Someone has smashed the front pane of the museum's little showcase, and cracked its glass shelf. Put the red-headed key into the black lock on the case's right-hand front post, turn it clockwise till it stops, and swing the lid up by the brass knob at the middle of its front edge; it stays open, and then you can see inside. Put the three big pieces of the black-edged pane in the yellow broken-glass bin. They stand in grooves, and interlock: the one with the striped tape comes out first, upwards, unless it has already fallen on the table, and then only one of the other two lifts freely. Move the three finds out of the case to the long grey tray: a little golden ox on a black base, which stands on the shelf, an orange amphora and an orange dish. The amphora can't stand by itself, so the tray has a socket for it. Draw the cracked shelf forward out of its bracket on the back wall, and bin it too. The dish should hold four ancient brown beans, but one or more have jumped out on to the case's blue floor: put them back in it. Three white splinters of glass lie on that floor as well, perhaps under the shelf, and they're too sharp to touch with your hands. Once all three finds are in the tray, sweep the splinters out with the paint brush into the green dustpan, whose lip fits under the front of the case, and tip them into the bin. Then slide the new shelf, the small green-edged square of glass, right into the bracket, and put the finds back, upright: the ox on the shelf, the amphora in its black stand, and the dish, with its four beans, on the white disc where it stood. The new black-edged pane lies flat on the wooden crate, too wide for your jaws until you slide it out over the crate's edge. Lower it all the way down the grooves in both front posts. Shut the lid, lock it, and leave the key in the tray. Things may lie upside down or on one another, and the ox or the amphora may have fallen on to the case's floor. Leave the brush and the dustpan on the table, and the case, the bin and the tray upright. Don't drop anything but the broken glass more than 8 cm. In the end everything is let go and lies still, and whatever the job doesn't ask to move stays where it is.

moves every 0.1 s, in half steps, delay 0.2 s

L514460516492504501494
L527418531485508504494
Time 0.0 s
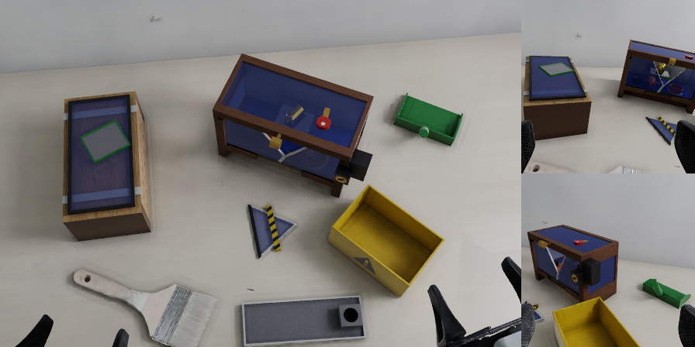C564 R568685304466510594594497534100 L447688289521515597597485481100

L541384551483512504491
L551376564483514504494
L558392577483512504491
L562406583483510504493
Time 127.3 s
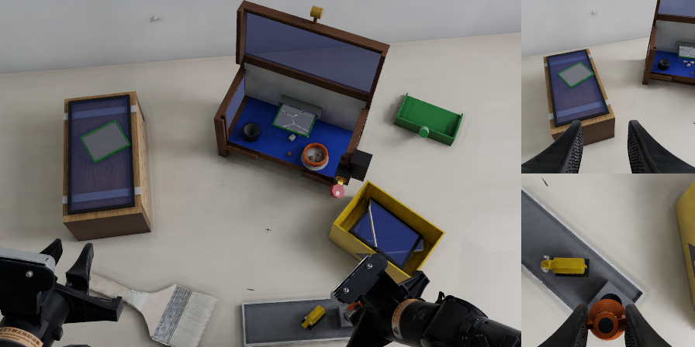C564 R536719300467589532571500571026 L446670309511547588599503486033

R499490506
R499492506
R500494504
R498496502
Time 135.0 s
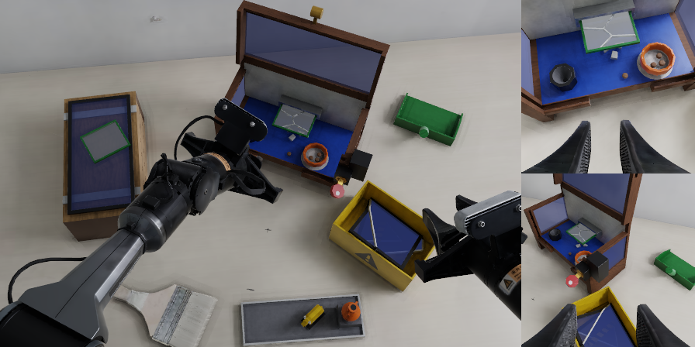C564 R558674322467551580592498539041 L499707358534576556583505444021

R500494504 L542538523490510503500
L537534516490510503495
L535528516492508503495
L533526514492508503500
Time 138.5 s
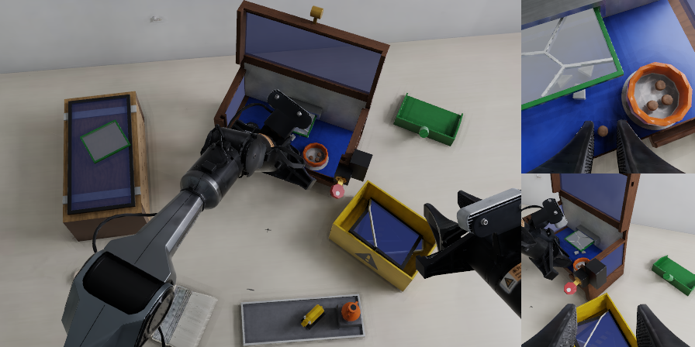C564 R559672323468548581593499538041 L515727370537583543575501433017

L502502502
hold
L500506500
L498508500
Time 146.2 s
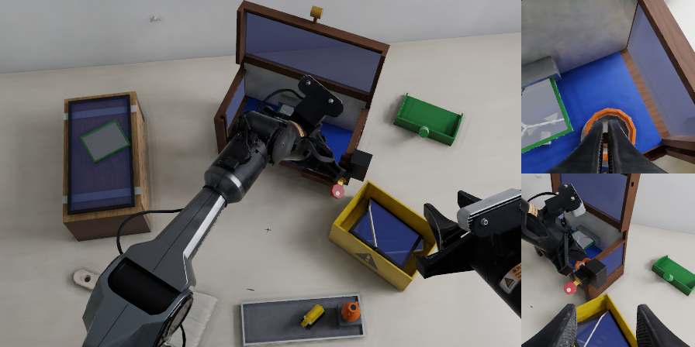C564 R559672323468548581593499538041 L527717370540581542571501430004

hold
L500510500
L500516500
L500522500
L498528498
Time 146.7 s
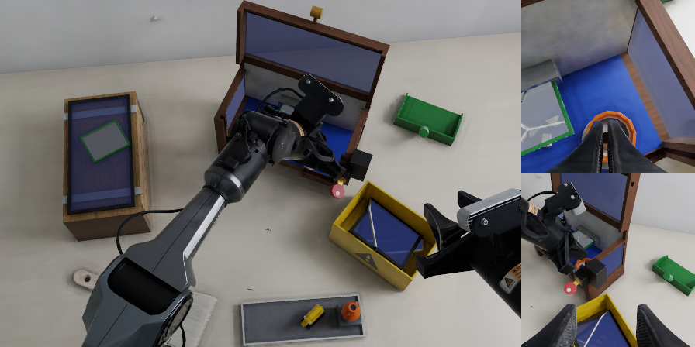C564 R559672323468548581593499538041 L527717371541581543571501430004

L498530498
L498534498
L498532498
L498530496
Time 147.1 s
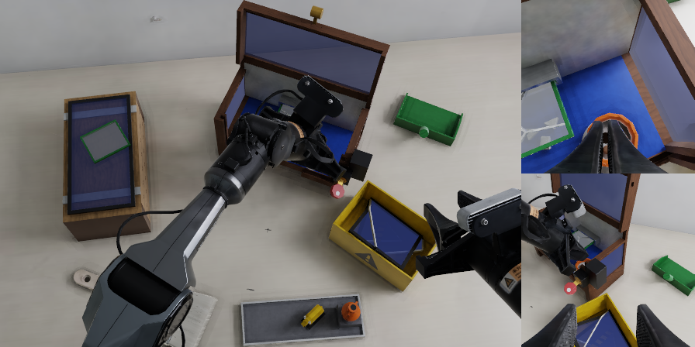C564 R559672323468548581593499538041 L527718371541580544572501431004

L498528496
L498526496496502504500
L498524496
L498520496
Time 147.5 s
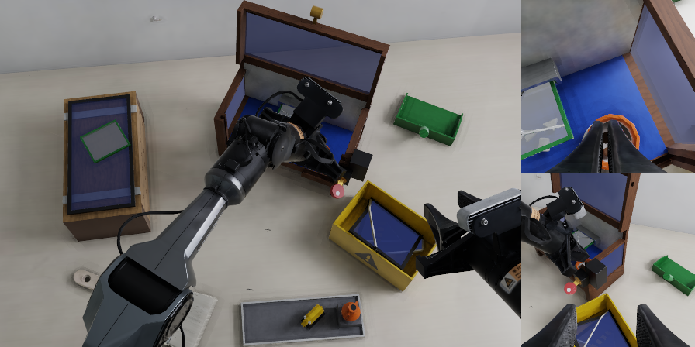C564 R559672323468548581593499538041 L527719371541580544572501431004

L498514496
L498506496
L498504496
L498504498
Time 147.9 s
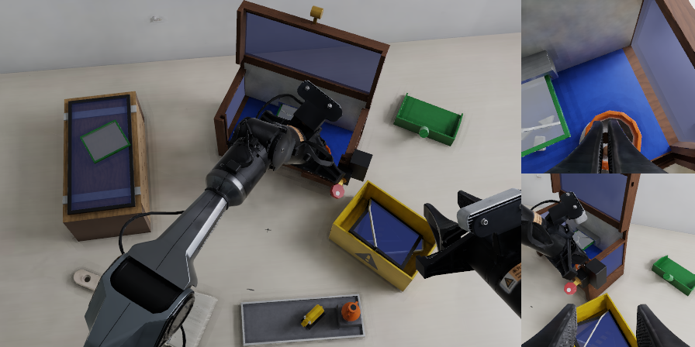C564 R559672323468548581593499538041 L527722371541581543572501430004

L498504498
hold
hold
L498502500500500500514
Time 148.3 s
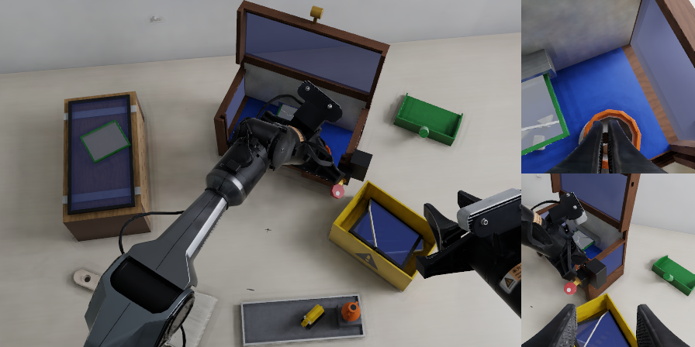C564 R559672323468548581593499538041 L527722371541581543572501430004

L500502500500500500509
hold
hold
hold
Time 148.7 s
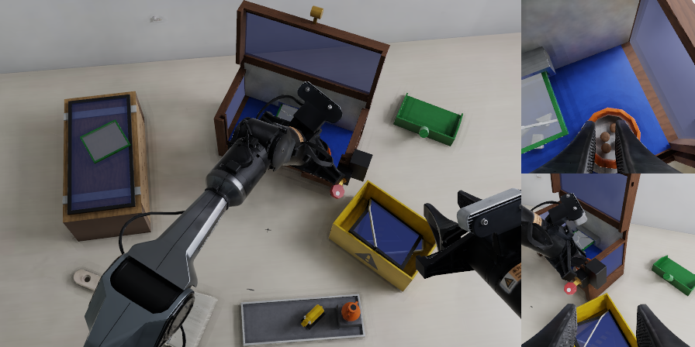C564 R559672323468548581593499538041 L527722370541581542571501430015

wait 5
L496466500
L492434501
L492418495502510498500
L497412492504518498500
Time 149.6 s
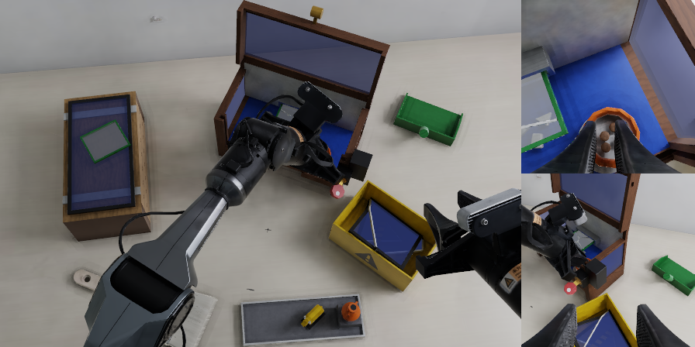C564 R559672323468548581593499538041 L527721370541581542571500430014

L495424489506526497500
L493434487504530496500
L496454485504532496500
L496468485504534496500
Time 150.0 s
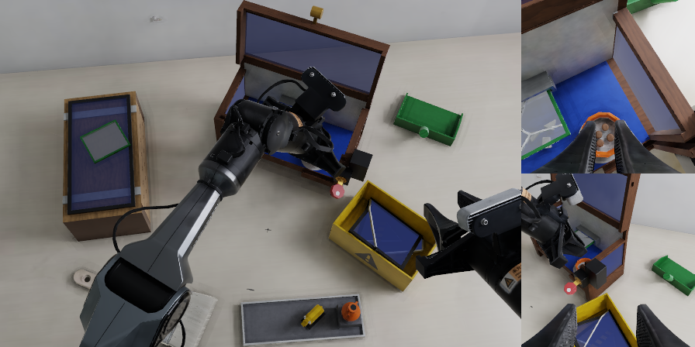C564 R559672323468548581593499538041 L527710368546580538564500423014

L498492486504532496500
L497506488504530496500
L497520490504526498500
L497524492502520498500
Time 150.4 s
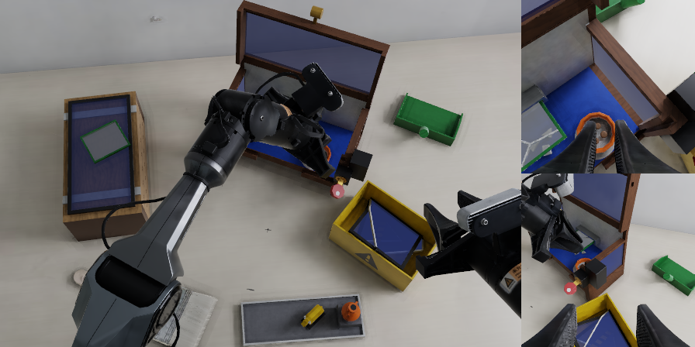C564 R559672323468548581593499538041 L527707366554579531549500413014

L499522494502516498500
L498512500502508498500
L496514502502506498500
L496514502500506498500
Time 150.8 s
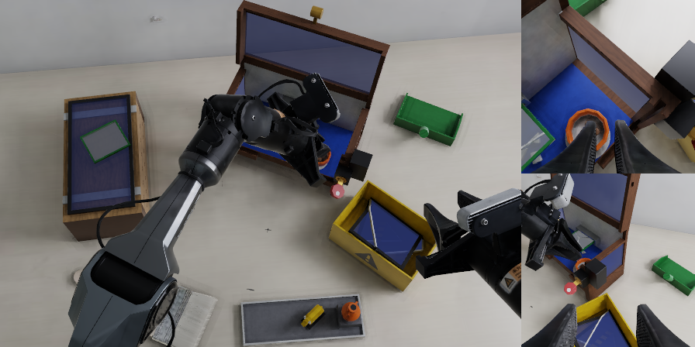C564 R559672323468548581593499538041 L527711364558578525538501408014

L496516502500506498500
L496516500500508498500
L496518500500508498500
L496516500
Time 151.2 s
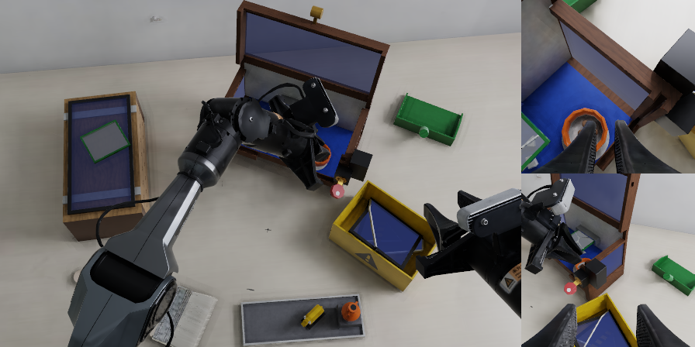C564 R559672323468548581593499538041 L527713363559577523535501406014

L496512502
L496504504
L496502504
L496500504
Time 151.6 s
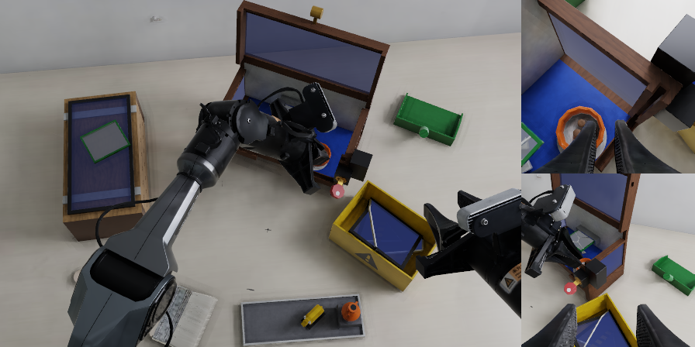C564 R559672323468548581593499538041 L527715363560577521532501405014

L496500504
L496500504
hold
hold
hold
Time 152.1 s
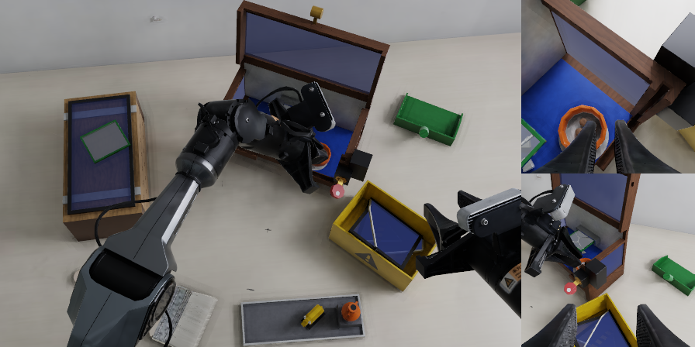C564 R559672323468548581593499538041 L527715363561577521532501405014

hold
L508516499
L512526499
L516532500
L516532498
L514522498
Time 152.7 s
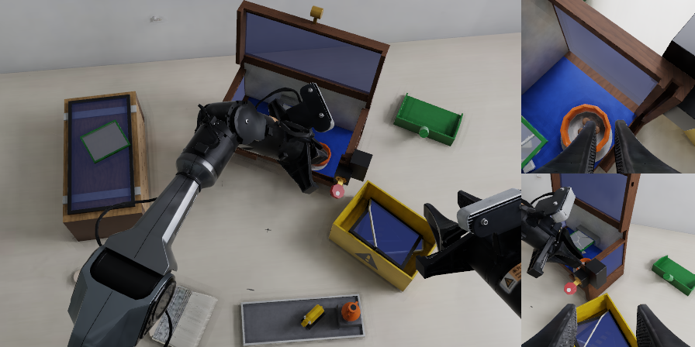C564 R559672323468548581593499538041 L527717364561577522533501406014

L517514496502504500500
L515512496
L514512498
L516510500
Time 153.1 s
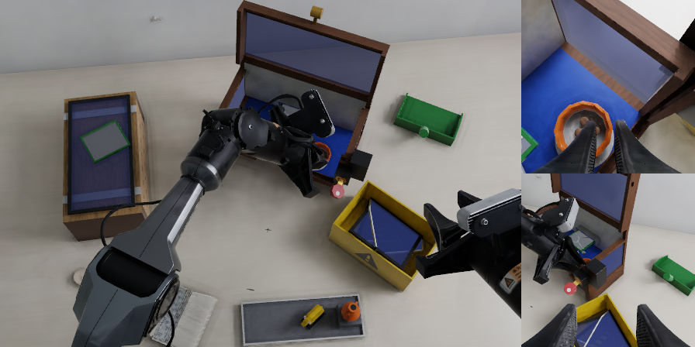C564 R559672323468548581593499538041 L528722364560577521533500406014

L516510500
L514504498
L512498497
L510498497
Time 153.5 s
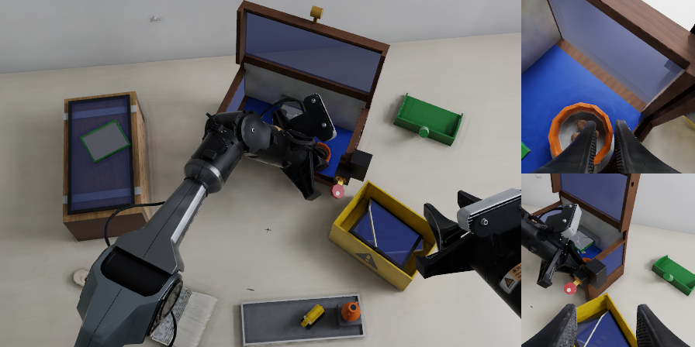C564 R559672323468548581593499538041 L529725365560577521532501405014

L509498495
L509498495
L509498495
L509498495
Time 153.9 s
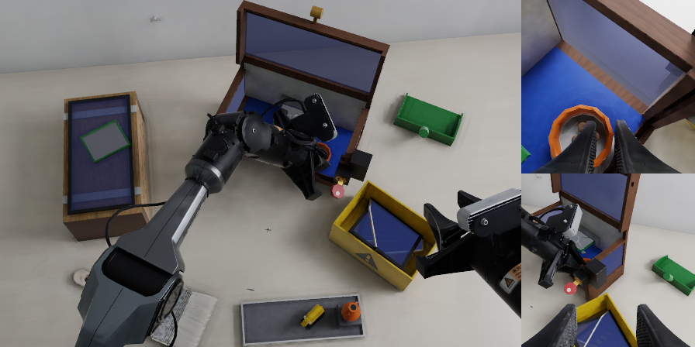C564 R559672323468548581593499538041 L529725365560577522532501405014

L506498497
hold
hold
L500498502500500500487
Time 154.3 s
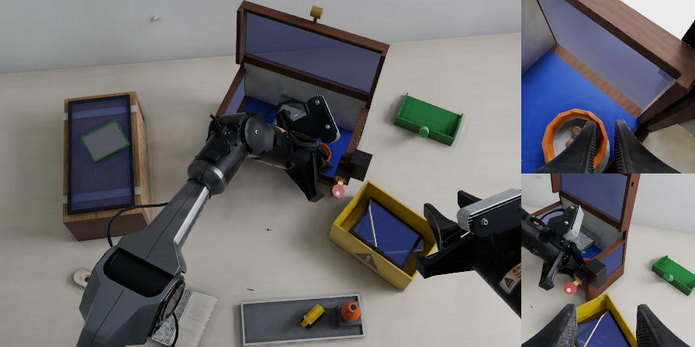C564 R559672323468548581593499538041 L530725364561577521532501405014

L500498502500500500487
L498500500500500500495
L498502498500500502495
L498500498500500502495
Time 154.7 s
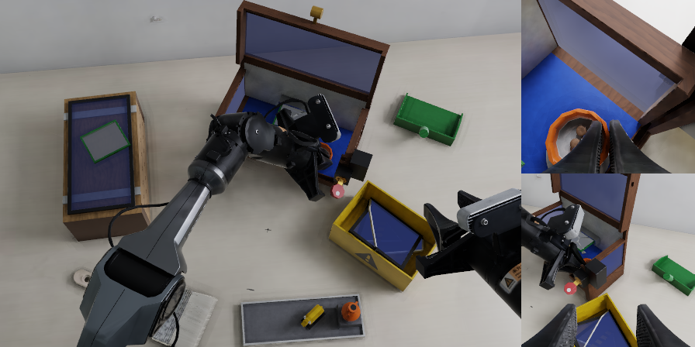C564 R559672323468548581593499538041 L530725364561576521532502405007

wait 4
L496472500
L494446499
L482418496498494498495
L470398497497488494495
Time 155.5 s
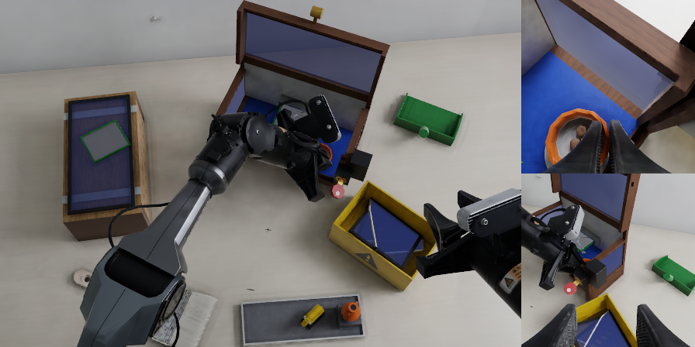C564 R559672323468548581593499538041 L530724364560577521531501405007

L459400490495482491495
L448414482491478491495
L454440463489474491495
L470454446489470487495
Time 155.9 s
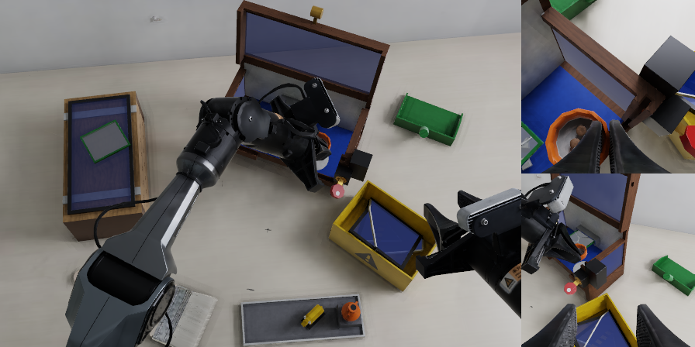C564 R559672323468548581593499538041 L527709361560577522535499406007

L484462440490470485495
L491476435492472485495
L500490428493474487495
L500500426493474489495
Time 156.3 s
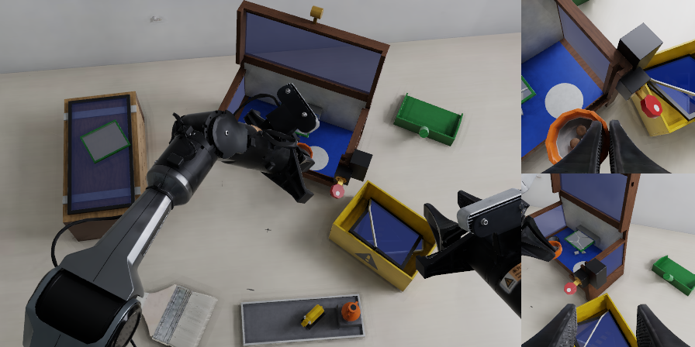C564 R559672323468548581593499538041 L520703352559576525549491413006

L500510428495476491495
L497516431495476491495
L495520433497476494495
L493528435498478496495
